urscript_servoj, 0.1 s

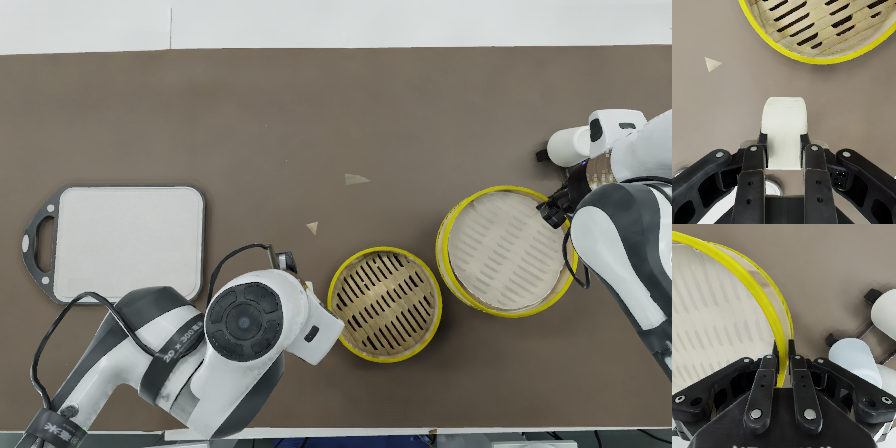R joints 2 5 2 -112 5 114 -42, 555 -341 157, -10 9 -99, 70 -70 -13, 12. L joints -26 -6 -15 -126 -2 123 46, 415 92 163, 1 -2 -100, -99 -13 -1, 26. Camera 457 11 896, 10 1 -99, -2 -100 -2
servoj([0.0328, 0.0892, 0.0331, -1.9578, 0.0917, 1.9843, -0.7385]) # right
rq_move(222) # right
servoj([-0.4487, -0.1069, -0.2703, -2.1945, -0.0423, 2.1439, 0.8108]) # left
rq_move(180) # left

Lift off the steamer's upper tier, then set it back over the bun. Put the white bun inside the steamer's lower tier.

rq_move(255) # right
servoj([-0.4542, -0.0455, -0.2819, -2.1275, -0.0125, 2.1194, 0.8110]) # left
rq_move(253) # left
